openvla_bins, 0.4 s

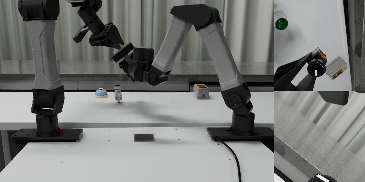R -5 -80 1119, -25 -27 93, 78 -62 3, 26. L -66 -188 1049, 51 68 53, 26 -71 66, 30. Camera 307, -1 -97 -23

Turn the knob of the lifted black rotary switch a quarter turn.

128 128 128 128 128 128 0 145 155 148 126 127 126 107
